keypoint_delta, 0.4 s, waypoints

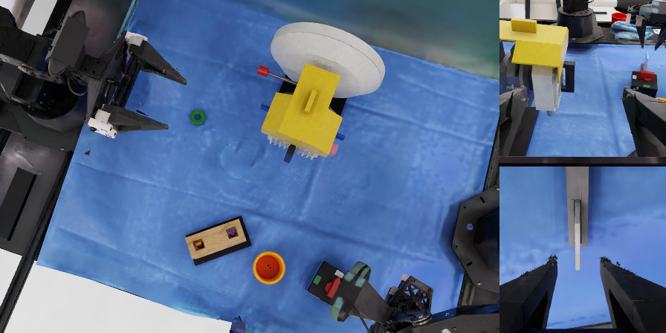R 237 817 -102, 0 100 0, 52 0 86, 29. L -116 628 227, 94 10 -31, -31 -1 -95, 69. Camera 911, 0 98 20, 100 0 0

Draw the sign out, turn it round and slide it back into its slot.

R499540500498499495502500503 L500500500
